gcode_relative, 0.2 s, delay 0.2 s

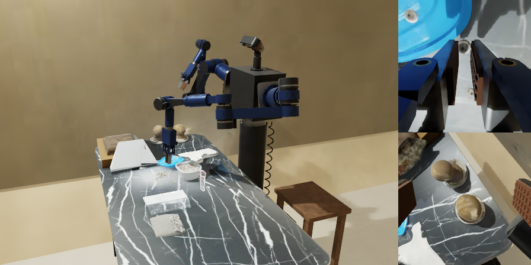R 233 -503 325, 55 1 -83, -51 -78 -35, 74. L 456 -14 49, 7 4 -100, -28 96 2, 10. Camera 894 1678 847, -32 -88 -34, -94 34 0

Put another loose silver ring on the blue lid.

T2 G91 G1 X-22.3 Y-21.2 Z-6.0 A-0.1 B0.0 C0.6 S6.9
